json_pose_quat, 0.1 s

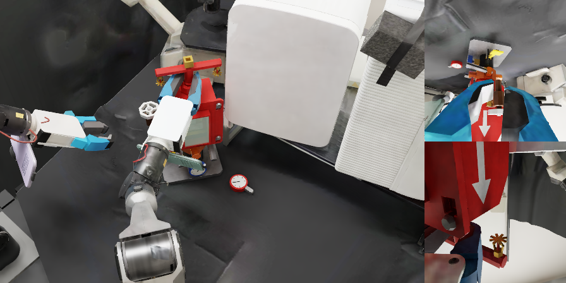R 480 19 318, 95 31 7, -31 95 -1, 19. L 315 141 194, 65 -31 -69, 44 90 1, 18. Camera -191 -482 1119, 53 34 -78, 54 -84 0
{"right": {"position": [0.480, 0.019, 0.318], "rotation": [0.724, -0.108, 0.672, 0.113], "gripper": 0.019}, "left": {"position": [0.315, 0.141, 0.194], "rotation": [0.382, 0.211, 0.896, -0.086], "gripper": 0.018}}

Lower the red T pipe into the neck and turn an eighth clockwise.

{"right": {"position": [0.480, 0.019, 0.321], "rotation": [0.725, -0.106, 0.671, 0.113], "gripper": 0.000}, "left": {"position": [0.315, 0.140, 0.194]}}
